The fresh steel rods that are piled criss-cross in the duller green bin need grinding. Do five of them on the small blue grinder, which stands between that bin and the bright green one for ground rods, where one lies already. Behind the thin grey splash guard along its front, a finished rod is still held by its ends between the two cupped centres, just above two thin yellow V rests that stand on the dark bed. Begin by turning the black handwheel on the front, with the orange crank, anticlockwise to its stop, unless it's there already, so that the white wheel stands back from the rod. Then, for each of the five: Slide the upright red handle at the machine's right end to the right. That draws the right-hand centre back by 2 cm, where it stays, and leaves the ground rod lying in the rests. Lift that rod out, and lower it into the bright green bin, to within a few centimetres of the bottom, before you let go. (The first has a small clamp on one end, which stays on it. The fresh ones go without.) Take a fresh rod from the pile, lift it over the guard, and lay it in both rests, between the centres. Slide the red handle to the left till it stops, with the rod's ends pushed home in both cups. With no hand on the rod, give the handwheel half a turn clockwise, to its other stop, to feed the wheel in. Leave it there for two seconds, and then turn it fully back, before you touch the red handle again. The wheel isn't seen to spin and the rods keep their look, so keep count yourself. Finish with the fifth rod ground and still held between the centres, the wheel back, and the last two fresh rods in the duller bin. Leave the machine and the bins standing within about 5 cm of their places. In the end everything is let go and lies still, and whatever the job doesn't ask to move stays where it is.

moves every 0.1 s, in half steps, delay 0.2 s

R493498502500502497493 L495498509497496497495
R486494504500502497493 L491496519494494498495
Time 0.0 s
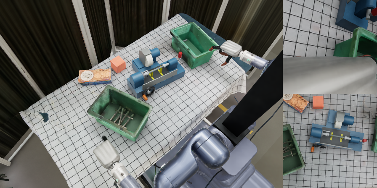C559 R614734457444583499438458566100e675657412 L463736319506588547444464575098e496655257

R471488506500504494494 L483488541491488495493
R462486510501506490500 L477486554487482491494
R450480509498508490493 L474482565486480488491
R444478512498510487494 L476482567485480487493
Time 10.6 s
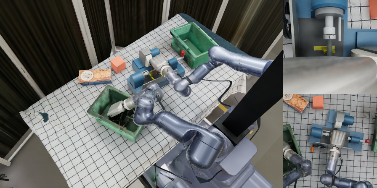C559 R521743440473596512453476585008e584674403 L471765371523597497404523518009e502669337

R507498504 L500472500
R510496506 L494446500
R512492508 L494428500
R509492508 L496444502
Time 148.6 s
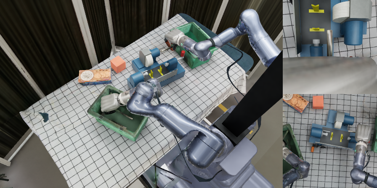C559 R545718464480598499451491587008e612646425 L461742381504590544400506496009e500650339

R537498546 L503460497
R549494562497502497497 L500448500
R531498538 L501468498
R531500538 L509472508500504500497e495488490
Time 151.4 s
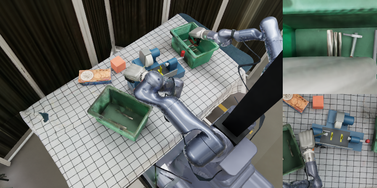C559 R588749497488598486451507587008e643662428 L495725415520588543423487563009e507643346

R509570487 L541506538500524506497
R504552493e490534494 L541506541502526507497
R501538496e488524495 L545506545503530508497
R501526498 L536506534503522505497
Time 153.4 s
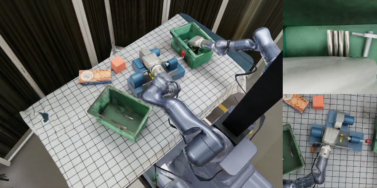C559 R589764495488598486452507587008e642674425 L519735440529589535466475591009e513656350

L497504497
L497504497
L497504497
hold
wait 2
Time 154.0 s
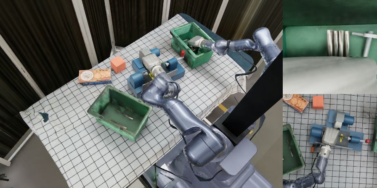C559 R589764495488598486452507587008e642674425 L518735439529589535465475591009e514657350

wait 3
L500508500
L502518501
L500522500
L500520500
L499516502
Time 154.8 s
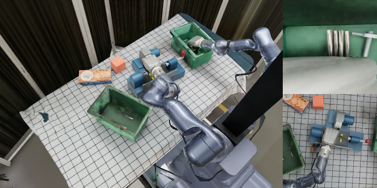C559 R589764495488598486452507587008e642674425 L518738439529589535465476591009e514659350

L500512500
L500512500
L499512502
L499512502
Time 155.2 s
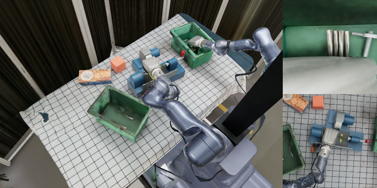C559 R589764495488598486452507587008e642674425 L518741439529589535465476591009e515662350

L500510500
L500504500
hold
hold
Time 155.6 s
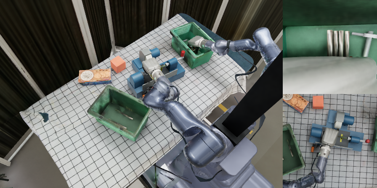C559 R589764495488598486452507587008e642674426 L518743439529589535465476591009e516664350

hold
R500500500498500499524 L497500500502500501528
R500500500498500499524 L497500500502500501528
R500500500500500500512 L500500500499500502513
R502502501500500500505
hold
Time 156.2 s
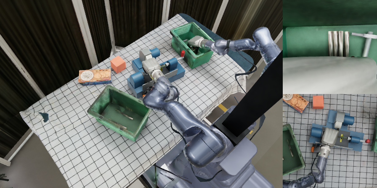C559 R589764495488598486452507587019e642673426 L518743439529589535465475591024e516664350

hold
hold
R498490499 L501484498500502503500
R497480500 L504468498499504504500
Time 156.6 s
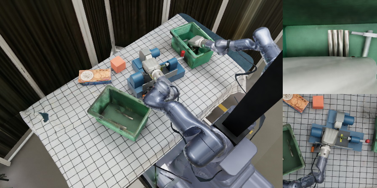C559 R589764495488598485452507587020e642673426 L518743439529589535466475591024e516663350

R497458503 L511460496495510514500
R496442502500498497500 L521464494492514525500
R493430499500500494506 L525476493490516526500
R488428495501502493506 L524484491489516525500
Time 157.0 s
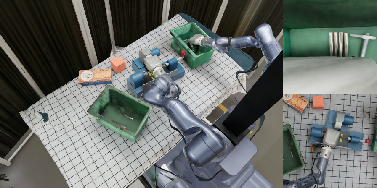C559 R588757495489598484451508587020e641666427 L521737438521593530475476594024e516657351

R490446496 L515490492491512519500
R488446495500500494506 L515492492493512517505
R488438489499502492505e470430498 L513496488490516523505
R484444494502502494500 L514494491493514517500
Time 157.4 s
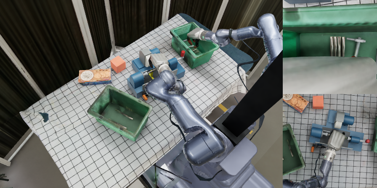C559 R586745493493598484452511587024e638653428 L525734437509597522488479597025e519651354

R486452485504500493506 L511496488493512517500
R481448473505502494506 L512498484490516523500
R477454477505500497505 L512500486491514519500
R475464470507500498506 L508500485493512517500
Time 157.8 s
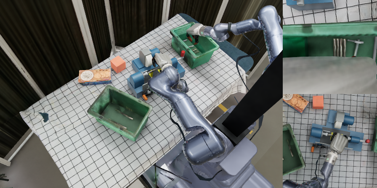C559 R582735490497599486453511588026e634644428 L527733435497599516500484599026e522647355

R469466457510500498506 L506502481490516523500
R468472461508498499505 L505502483491514519500
R471480461510498501506 L503502481493514517500
R468484451514498502506 L503504479490516520500
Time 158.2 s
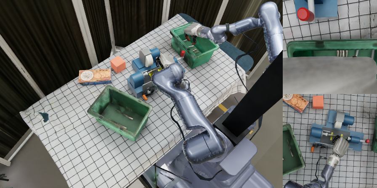C559 R575727482498600491453507588030e630639427 L530733431483598511514492599026e525643356

R464492453511496502500 L505504483493512517500
R469494454511498502506 L503502481491514519505
R465494448514498502505 L503506476489518522505
R469498454510496501500 L503504481493514517500
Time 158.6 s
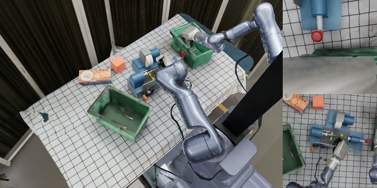C559 R570725473496600500453499588034e624641427 L530734427470595507525501597027e528640356

R478516467507498501505 L500506479490514520500
R484534473508500499505 L498508475488520526500
R489536479 L498512469486522528500
R495526496 L495512469488522529500
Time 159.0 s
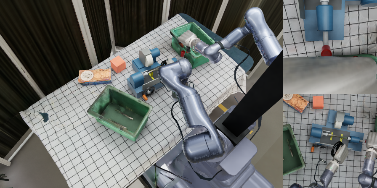C559 R564728464496600506451493587035e617646426 L531735422456590504536513592028e532638356

R499512504502500501485 L491516471486522528500
R502504501502500501485 L488520468486522528500
R502500501502500501486 L478524467486524528505
R500502500500500500492 L475528468485524527505e496510502
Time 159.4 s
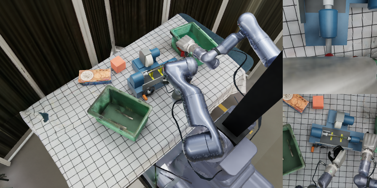C559 R563732463495600507451492587027e614651426 L529738416439579505546530584028e535637357

R500502500500500500492 L467532468485522527505
R500502500500500500492 L464536466485522527500
R493502496500500500492 L461536466486524528500
R484502491 L461536469485524527500
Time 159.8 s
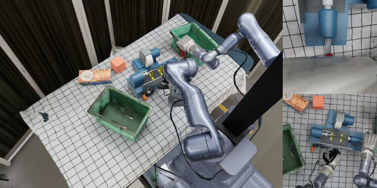C559 R563731463495600507451491587022e613651426 L524744410426566510552548571031e535639358

R479502487 L461536469485524527500
R478502486 L463534470486522528500
R484502491 L477522480491512516500
R488502492 L478518489494510510505
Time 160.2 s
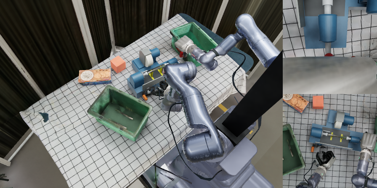C559 R560731461496600508451491587022e611652425 L516752403416552518552565556031e535644358

R488502492 L471518493495512512505
R487502491 L469520486494510513500
R487502491 L477516490495508512500
R487502491 L486510495496504507500
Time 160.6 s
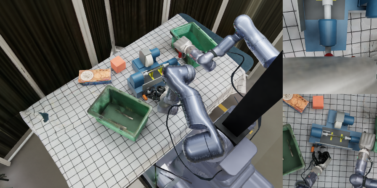C559 R559731461496600508452491587022e609652425 L512755401414546522550571549033e535647359

R488502492 L487508499
R488502492 L487506502
R487502491 L486508501
R488502492 L487508499499502502500
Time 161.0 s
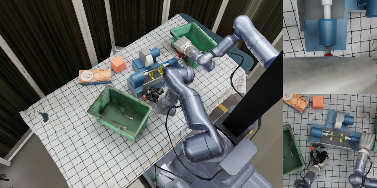C559 R559731461497600508452491587022e609653425 L509757401413543523549573547033e535649359

R488502492 L487508499
R488502492 L486508501
R488502492 L490504499
R488502492 L496502499
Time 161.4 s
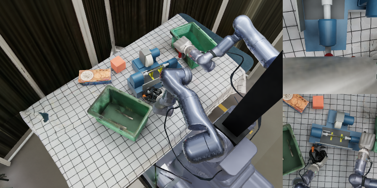C559 R559731461497600508452491587022e609653425 L507758401413543523549574547033e533651358

R488502492
R488502492
R488502492
R488502492
R488502492
R488502492
R488502492
R497502497499498502526 L500498500499500502484
R506502502499498502526 L500498500500500500484
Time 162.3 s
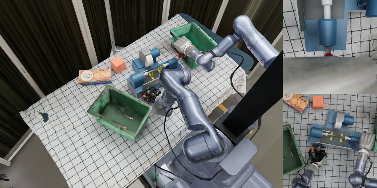C559 R559731461497600508452491587022e609652425 L506759401413543523549574546033e532651358

R506500502499498502513 L500498500500502500485
R506498505500500500505 L500498500500500500492
R502486501 L499498502500500500493
R503474503 L499498502500500500494
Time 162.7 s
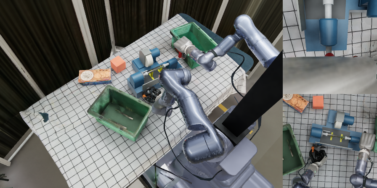C559 R559732461496600507451492587035e610651425 L506759401413543524549574546018e532651358

R513454503 L502488501500500500488
R523438504 L502480501502500501488
R517456505 L502486501502500501488
R532466506 L507482504
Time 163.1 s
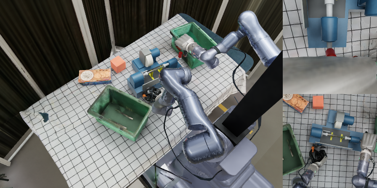C559 R561725461496600507451492587036e613647425 L506757401413543524549574546018e533649358

R550464504 L510474506
R539472507 L509482505
R521484503 L516484509
R521486500 L523478513
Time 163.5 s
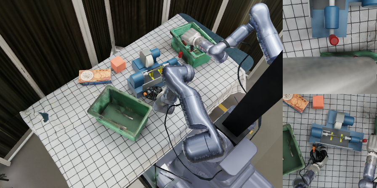C559 R569717462496600507451492587036e620639426 L508753402413542524548574546018e535645358

R516490503 L534480519
R504498501 L538486523
L541498523
L543508524
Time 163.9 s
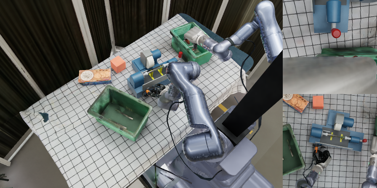C559 R572716462496600507451492587036e623637426 L513749405412542523548575546018e540643359

L538520523
L527524515
L515516508
L507516504
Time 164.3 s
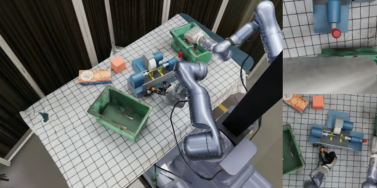C559 R572716462496600507451492587036e623637426 L521752409413542524549574547018e545644359

L507518504
L507518504
L503514503
L502512501
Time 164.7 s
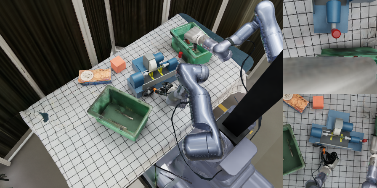C559 R572716462496600507451492587036e623637426 L522755410413542524549574547018e547647360

L502514501
L500514500
L500514500
L500510500
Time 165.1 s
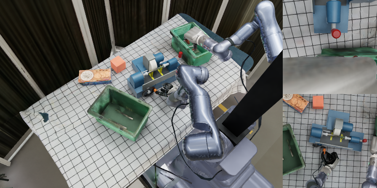C559 R572716462496600507451492587036e623637426 L523758410413542524549574546018e548649360

L500504500
hold
hold
hold
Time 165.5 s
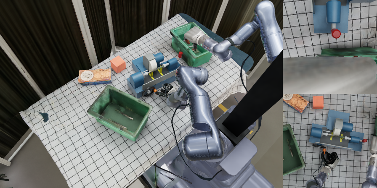C559 R572716462496600507451492587036e623637426 L523759410413542524549574547018e548651360

hold
hold
hold
hold
hold
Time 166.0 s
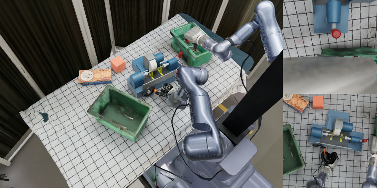C559 R572716462496600507451492587036e623637426 L523759410413542524549574547018e548651360

hold
hold
hold
hold
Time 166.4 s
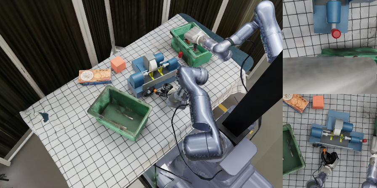C559 R572716462496600507451492587036e623637426 L523759410413542524549574547018e548651360

hold
hold
hold
hold
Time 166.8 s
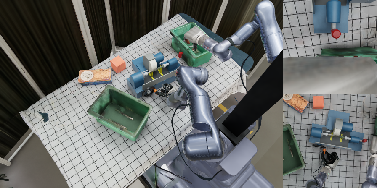C559 R572716462496600507451492587036e623637426 L523759410413542524549574547018e548651360

hold
hold
hold
hold
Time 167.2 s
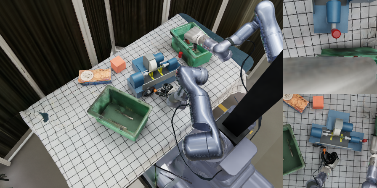C559 R572716462496600507451492587036e623637426 L523759410413542524549574547018e548651360

hold
L498490499
L496478499
L491470495
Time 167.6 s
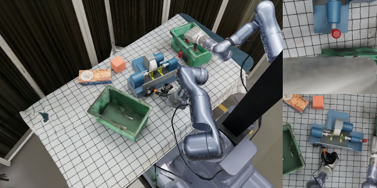C559 R572716462496600507451492587036e623637426 L523758410413542524549574547018e547649360

L487470494
L478472489
L473474485
L466480481
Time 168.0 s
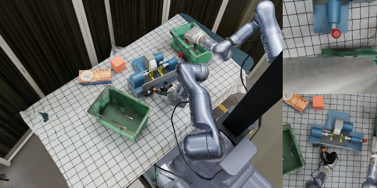C559 R572716462496600507451492587036e623637426 L521753409413542524549574546018e546645359

L462488480
L460500478
L459508477
L459518477
